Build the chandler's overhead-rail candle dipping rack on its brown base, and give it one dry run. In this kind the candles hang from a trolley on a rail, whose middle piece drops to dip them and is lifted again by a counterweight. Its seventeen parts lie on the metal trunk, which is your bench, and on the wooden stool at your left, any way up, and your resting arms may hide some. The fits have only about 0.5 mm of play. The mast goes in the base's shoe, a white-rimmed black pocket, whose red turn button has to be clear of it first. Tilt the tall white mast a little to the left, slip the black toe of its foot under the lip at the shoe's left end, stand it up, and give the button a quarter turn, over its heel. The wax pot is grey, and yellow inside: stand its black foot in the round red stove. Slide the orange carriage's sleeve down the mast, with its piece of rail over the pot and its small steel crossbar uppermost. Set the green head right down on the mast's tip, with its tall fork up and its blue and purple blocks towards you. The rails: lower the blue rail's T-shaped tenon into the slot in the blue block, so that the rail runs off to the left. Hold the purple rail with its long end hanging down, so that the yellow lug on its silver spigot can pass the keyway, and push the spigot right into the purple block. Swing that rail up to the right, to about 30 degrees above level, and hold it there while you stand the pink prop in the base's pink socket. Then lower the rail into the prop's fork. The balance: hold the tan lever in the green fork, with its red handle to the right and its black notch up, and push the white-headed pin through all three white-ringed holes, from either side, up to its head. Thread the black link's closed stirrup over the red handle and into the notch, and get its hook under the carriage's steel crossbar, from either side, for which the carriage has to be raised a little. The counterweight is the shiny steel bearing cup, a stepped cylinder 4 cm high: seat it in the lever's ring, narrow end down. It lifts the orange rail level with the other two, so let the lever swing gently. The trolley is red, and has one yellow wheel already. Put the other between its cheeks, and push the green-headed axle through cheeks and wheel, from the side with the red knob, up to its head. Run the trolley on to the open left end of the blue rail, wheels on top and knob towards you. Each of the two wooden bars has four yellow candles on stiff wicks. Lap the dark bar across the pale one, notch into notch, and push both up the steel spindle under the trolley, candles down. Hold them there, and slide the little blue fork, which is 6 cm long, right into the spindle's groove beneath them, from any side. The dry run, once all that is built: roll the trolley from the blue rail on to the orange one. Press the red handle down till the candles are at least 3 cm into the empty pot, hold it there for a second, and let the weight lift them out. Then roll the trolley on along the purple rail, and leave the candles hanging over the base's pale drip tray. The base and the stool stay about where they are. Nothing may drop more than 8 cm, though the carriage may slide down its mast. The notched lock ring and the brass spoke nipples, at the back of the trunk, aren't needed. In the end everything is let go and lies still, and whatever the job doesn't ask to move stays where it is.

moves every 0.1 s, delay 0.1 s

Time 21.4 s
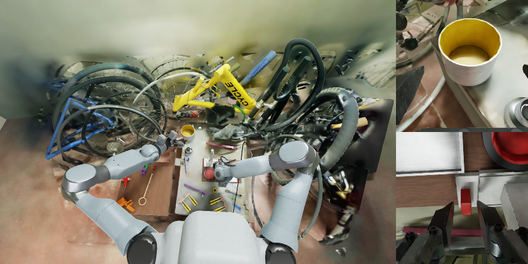C563 R529787342502588547400500506027e591657304 L470770384551557564578500438101e382671283

hold
hold
R499500500500500500472
R500500500500500500472
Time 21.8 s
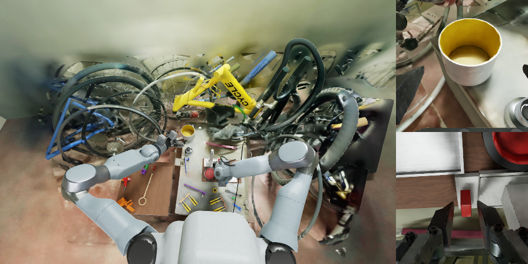C563 R529788342503588547400500506017e591657304 L470770384551557564578500438101e382671283

R500500500500500500483
R500500500500500500489
R500500500500500500489
R500500500500500500489
R500500500500492500490
R500499500500485500490
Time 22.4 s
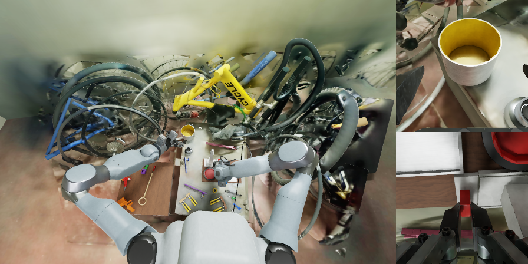C563 R529788342502588547400500503011e591657304 L470770384551557564578500438101e382671283

R500499500501483501490
R500499500501482501490
R500499500500482500490
R500499501500483500490
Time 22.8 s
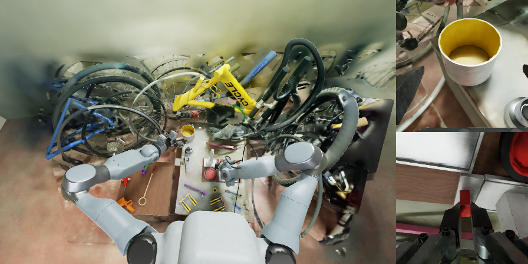C563 R529788342489588546403500477011e595653301 L470770384551557564578500438101e382671283

R500499501500483500490
R500499500500483500490
R500499500500483500490
R500499500500483500490
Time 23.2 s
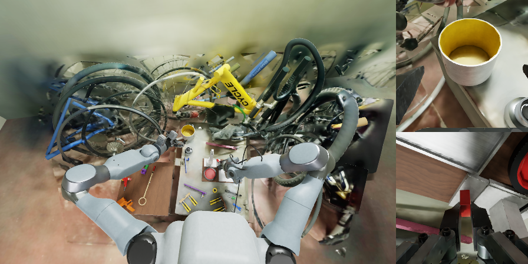C563 R529788342478588541412500453011e597649298 L470770384551557564578500438101e382671283

R500499500500482500490
R500499500500482500490
R500499500500483500490
R500499500500483500490
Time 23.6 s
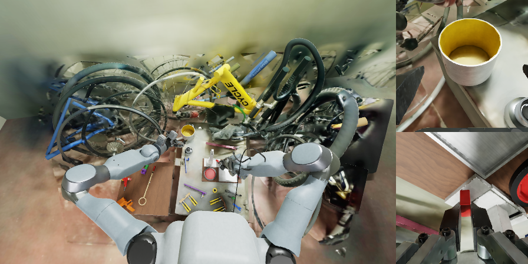C563 R528788342468588534428500431011e598645297 L470770384551557564578500438101e382671283

R500499500500482500490
R500499500500482500490
R500499500500483500490
R500499500500483500490
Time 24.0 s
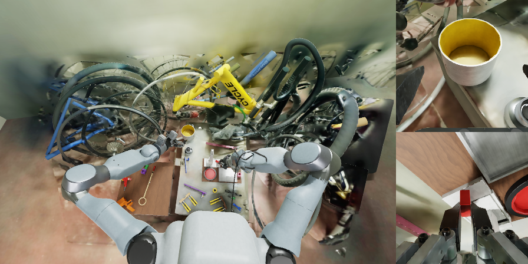C563 R528788341460588524449500414011e596644297 L470770384551557564578500438101e382671283

R500500499500483500490
R500501499500482500490
R500500499500482500490
R500500499500483500490
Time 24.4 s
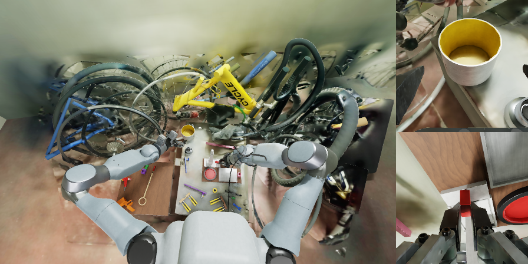C563 R528788341455588513473500404011e594643298 L470770384551557564578500438101e382671283

R500500499500483500490
R499500499500482500490
R499500499500489500490e499505503
Re504504500
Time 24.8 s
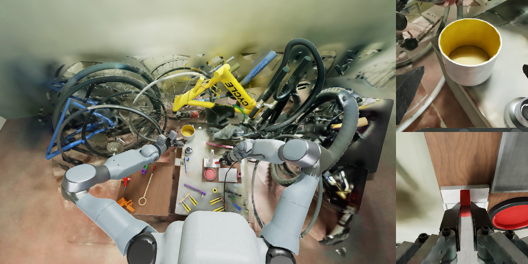C563 R528788341453588502497501400011e590644300 L470770384551557564578500438101e382671283

R499500500499500501514
R499500500499500501513
R499500500500500500510
hold
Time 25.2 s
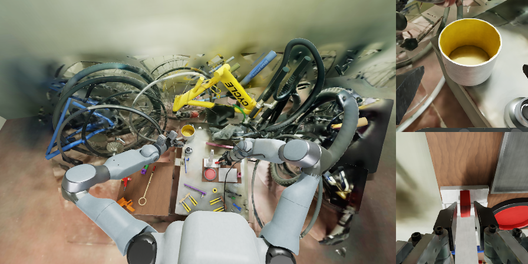C563 R528788341453588501498500400021e591645300 L470770384551557564578500438101e382671284

hold
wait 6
L507507508
L513515516
L515518519499500500500
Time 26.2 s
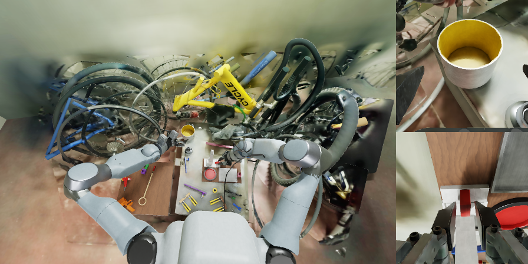C563 R528788341453588501498500400022e591645300 L473773387552557564578499438101e385672287

L510517518
L507511513
L505509510
L506509509
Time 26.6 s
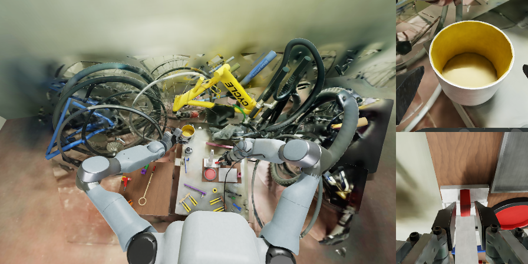C563 R528788341453588501498500400022e591645300 L476778392551557564578499438101e390675293

L506508508
L504506506
L503505505
L503504504
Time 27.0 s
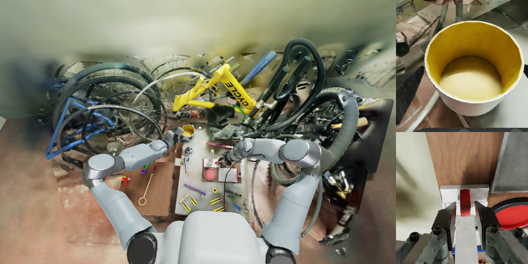C563 R528788341453588501498500400022e591645300 L478780395551557564579499438101e394677297

L503505504
L503505505
L503505505e510498508
L502503503e508495506
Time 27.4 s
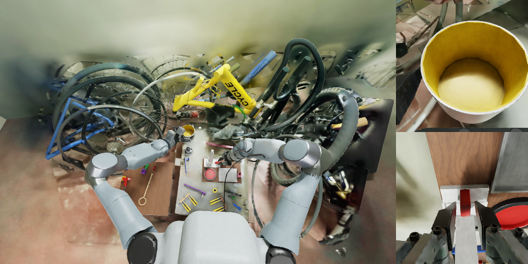C563 R528788341453588501498500400022e591645300 L480782397551557564579499438101e396678298

hold
L498499501
L499499501500501500460
L500498501500501500460
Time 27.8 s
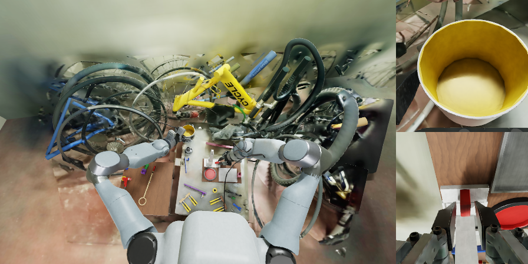C563 R528788341453588501498500400022e591645300 L480783397551557564578499438097e397677300

L499499501500500500460
L499499501500500500460
L499499501500500500460
hold
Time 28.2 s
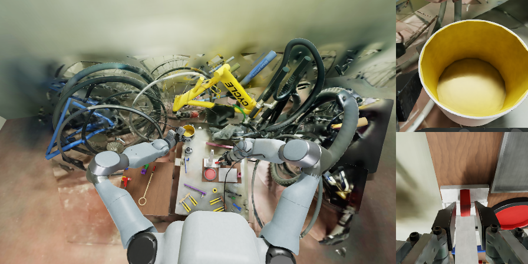C563 R528788341453588501498500400022e591644300 L480783397552557563578499438094e397676299

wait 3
R506491500 L498484494
R511482501500501500500 L498469488501501501490
R512481502 L501464481502503502490
R509484500499502501500 L504469474501504502490
R508487498 L504475471500505502490
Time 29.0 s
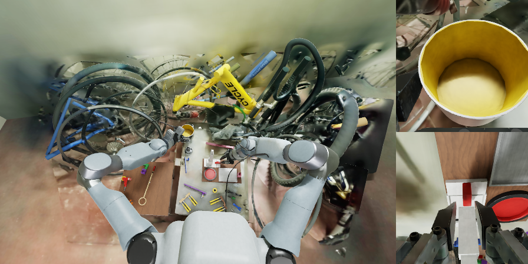C563 R531782341453588501497500400022e594640297 L479773391551559563577501436094e392670295

R507486497498504502500 L505478470501505502490
R505485494496505504500 L505480468501504502490
R505485493495506505500 L506482465500505502490
R504490496496504503500 L505486476500504501490
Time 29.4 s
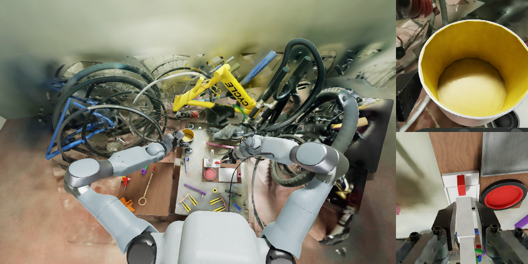C563 R533776339449586500492495400022e598638293 L480766378553561559572504431094e386665287

R503491495495505503500 L506490476499503500490
R501488494494507505500 L507494469498503499490
R502486493494507506500 L509495463498503499490
R502492494496505504500 L507496475
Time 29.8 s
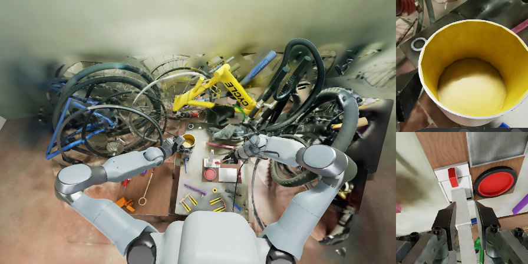C563 R533771337444583498484487402022e602637289 L482763367555562556569503428094e382663281

R501492494495506504500 L509500476499503498490
R500489492493507505500 L510503471498503498490
R501488493493507505500 L510506466497503498490
R500488491492509506500 L513507466497504497490
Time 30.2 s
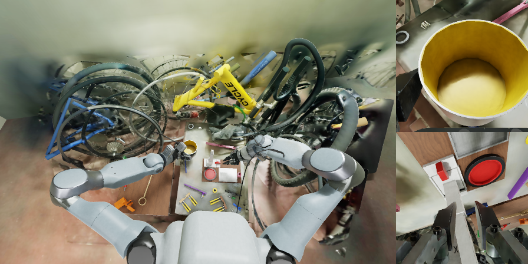C563 R533766334438578497476477406022e607637286 L485764356558563552567500425094e379663278

R499487489491511508500 L514508466497504497490
R500491491494508506500 L511506474498503498490
R499491492493508506500 L513505475499503498490
R498487490491511508500 L515506473499504498490
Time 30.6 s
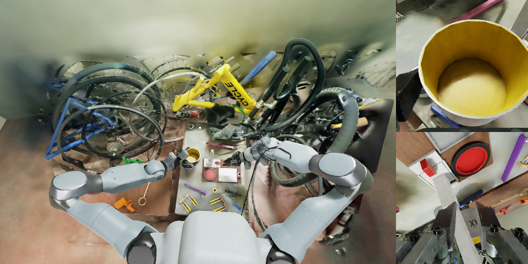C563 R532762331430572497467464413022e613638281 L490766345562562547563496422094e378665277

R499486488490512509500 L519508470498505499490
R498487487490512509500 L519507474499504499490
R497487488490511510500 L520505477500504498490
R498488488490511510500 L519505479501504499490
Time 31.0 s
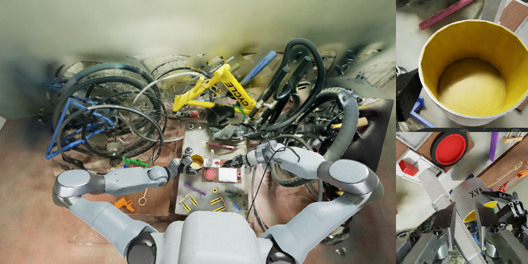C563 R531756327421562501458448426022e619640275 L496769335566562543559494419094e379666279

R499489490490512510500 L518505483501503499490
R498489490489512510500 L519504485501503499490
R498490490489511510500 L518503488
R498490490490511511500 L518502489502502499490
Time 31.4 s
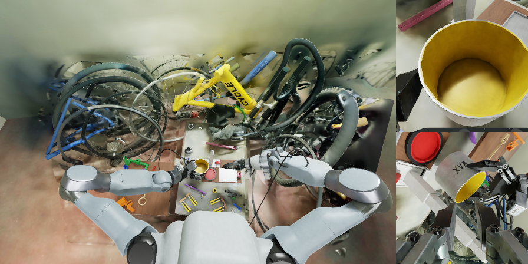C563 R530751323414550506456431442022e626643269 L503772329567561541556495417094e383668284

R499491491490511511500 L517502491
R499492491489511510500 L516503492501501499490
R499492492489511510500 L515502495
R499493492489511510500 L513502496502501499490
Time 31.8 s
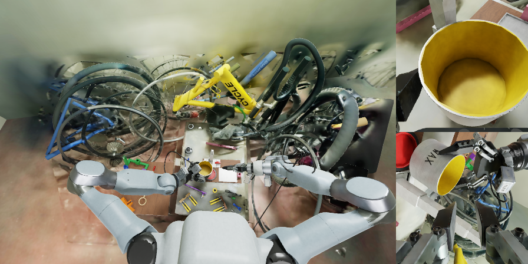C563 R529746320409538514459417461022e631648262 L509773327568560542555497416094e387671289

R499493492489512510500 L512501498e506509507
R499493492489512509500 L511502498
R498492491489511509500 L511501498502501499490
R498492492489511510500 L511501498
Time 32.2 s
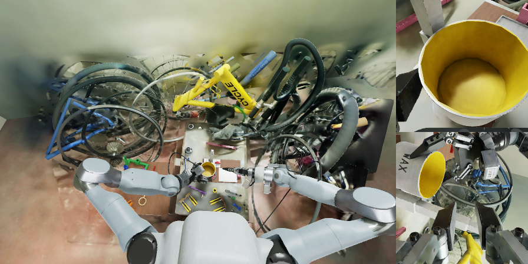C563 R529743318408529525467408482022e636652255 L513774326569559543554498416094e390674293

R498493492489511510500 L511502498
R499493492489511509500 L511501498501500499490
R498492493489512509500 L507500498
R498492493489512509500 L504499498
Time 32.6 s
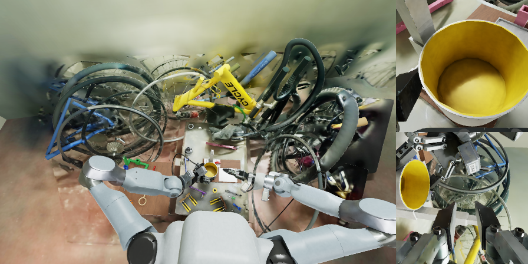C563 R528740316410521537478402502022e640656246 L516775325569558543554499416094e393675296

R498492492489512509500 L502498500
R498492493489512508500e506509474 L502498500
R497492493490511508500e504505480 L502498500
R497491494492509507500 L502498500e504496503
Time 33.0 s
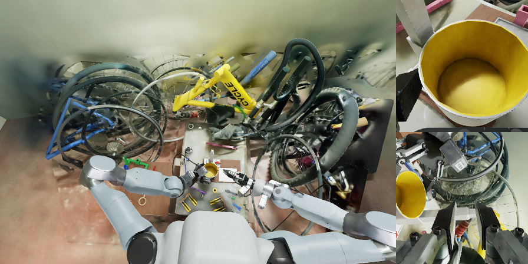C563 R528736313416517551494403523022e642659237 L517775325569558543554499416094e393676296

R498494494493507506500 L502498500e504496504
R498495495493508506500
R499495495492509506500
R498495494493507505500
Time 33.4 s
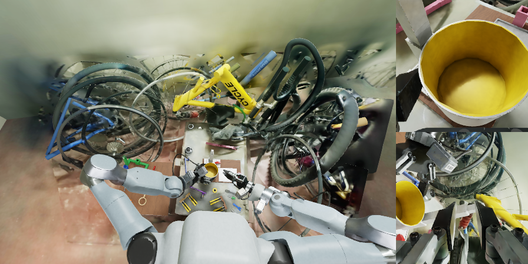C563 R528734312421516560506406533022e642658235 L517775325569558543553499415094e394675297

R498498495497503502500
R499499498
hold
hold
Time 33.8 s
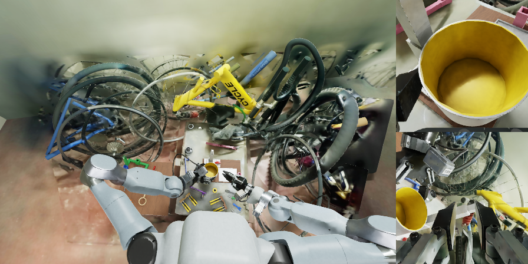C563 R527733311423516561508407536022e642656235 L517775325570557543553499416094e394675297

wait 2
L500502499
L500505498
L500507497
L500507498
L500507499
L500508499
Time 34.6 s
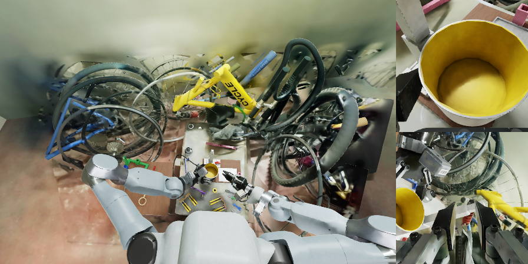C563 R527733311423516561509407536022e642656235 L517777325570557543553499415094e395676298

L500508499
L500508499e507499506
L499508500e508498506
L500500500
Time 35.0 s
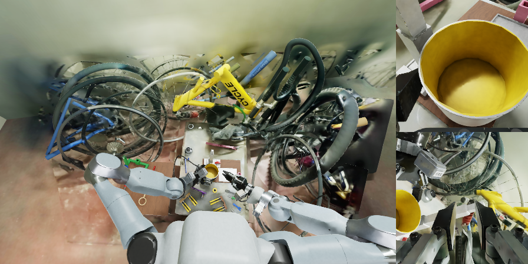C563 R527733311423516561509407536022e642656235 L518779324570557544554499416094e397677299

L500500500500500500490
hold
hold
hold
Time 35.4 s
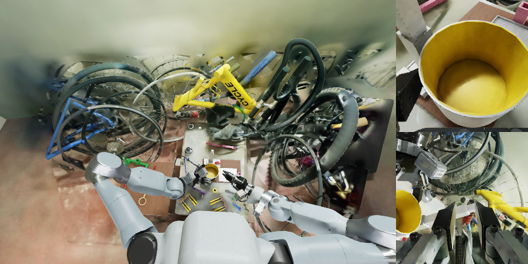C563 R527733311423516561509407536022e642656235 L518778325570556544554499416094e397676300

hold
L499500500
L498500501
L497499501501500499490
L497499501
L498501500
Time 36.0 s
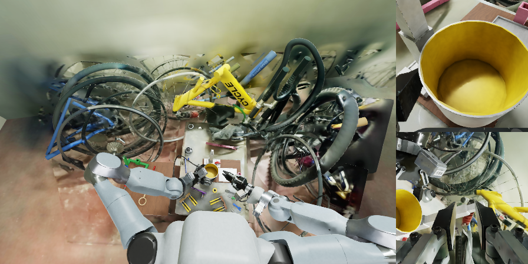C563 R527733311423516561509407536022e642656235 L517778325571555544554499416094e397676299

L499503500
L500504500e506498504
L500505499e507498506
L499505500
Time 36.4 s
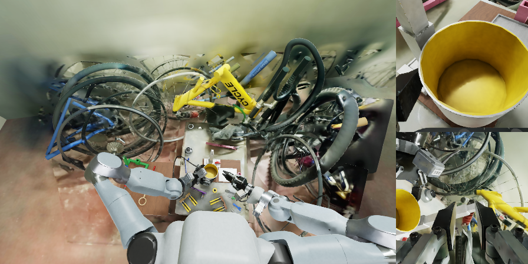C563 R527733311423516561509407536022e642656235 L517780325571555544554499416094e397676300

L499505500
L499504500
L499503500
L499503500
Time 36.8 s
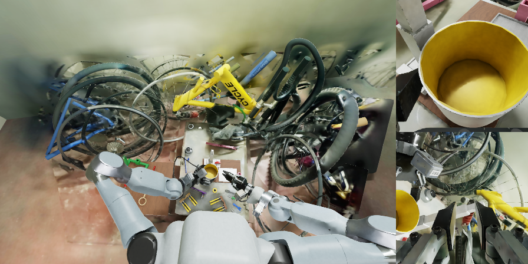C563 R527733311423516561509407536022e642656235 L517780325571555544554499416094e398677301

L499503500
L500500500
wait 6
L500500500500500500514
L500500500500500499509
L500500500500500499507
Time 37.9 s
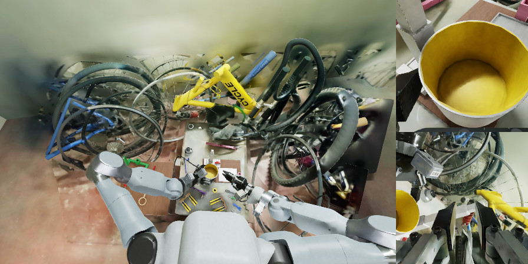C563 R527733311423516561509407536022e642656235 L517780325571555544554499416096e399676301

hold
hold
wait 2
L491493494
L483487489
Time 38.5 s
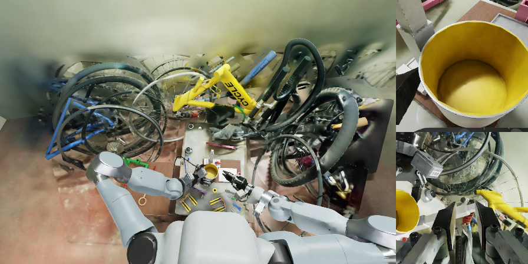C563 R527733311423516561509407536022e642656235 L517780324571555544554499416101e397676300

L479484487500501501500
L478484486501502502500
L473488486502506504500
L470493484502510506500
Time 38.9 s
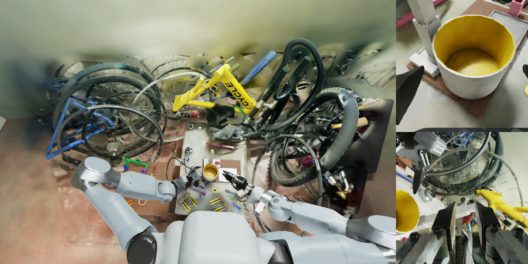C563 R527733311423516561509407536022e642656235 L508775319571556542551501414101e389670291

L479496494501506505500
L478498494502506506500
L472499489503511508500
L475499492502508506500
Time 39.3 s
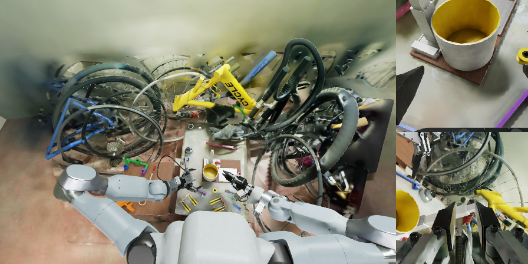C563 R527733311423516561509407536022e642656235 L498774313571561534538507408101e382662281

L475498494503508506500e485489471
L469500489503511508500e484488466
L474499494502507507500
L474499495503507507491
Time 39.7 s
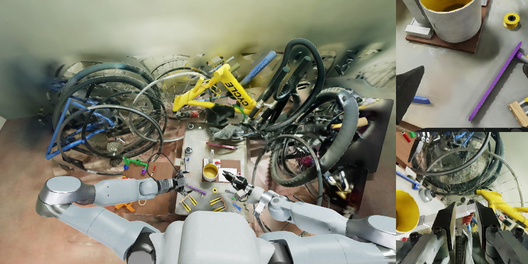C563 R527733311423516561509407536022e642656235 L487774309569568526524513404101e376657269

L470499490504510508491
L473499492503508507493
L474499493503508507489
L469500490503510509490e504476486
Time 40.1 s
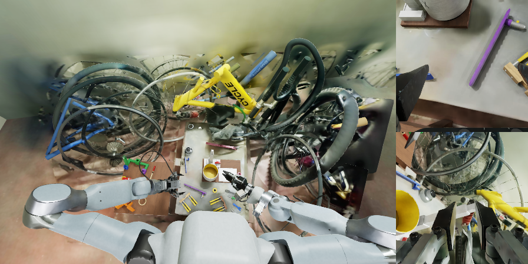C563 R527733311423516561509407536022e642656235 L476775304564574520509519402091e374650262

L471500491503508508493e505478488
L471499492503507507488
L468500488502509508490
L468500489502508509493
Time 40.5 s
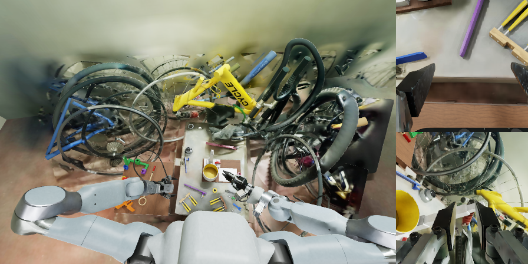C563 R527733311423516561509407536022e642656235 L464775299558580515494522403078e377640258

L467500490502508509489
L467499488502509508490
L465499489502508509493
L464498490502508509488
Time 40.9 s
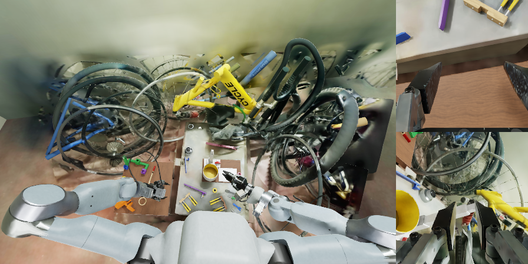C563 R527733311423516561509407536022e642656235 L450775294549586510478523405066e383630257

L465497490502509508490e512481491
L465497490502508508493e510483490
L465497490501508509488
L466496489501508509490
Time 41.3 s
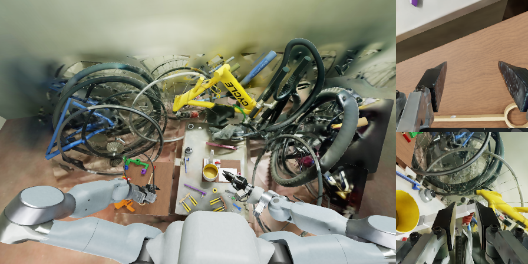C563 R527733311423516561509407536022e642656235 L436775289539592506463521410055e388622254

L467496489501508509493
L468496489502509509489
L468496488502510509490
L474496489501508507493
